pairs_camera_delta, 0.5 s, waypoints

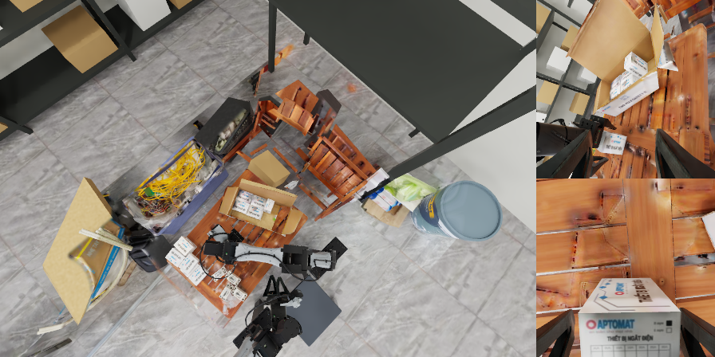R -186 292 1164, -19 4 98, 70 -69 16, 83. L 31 402 991, -7 -84 53, 60 39 70, 50. Camera 1255, 0 -24 -97

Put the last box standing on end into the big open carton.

R: position x=+0 y=+0 z=+1 grip=-47 | L: position x=+0 y=+0 z=+0 grip=+1
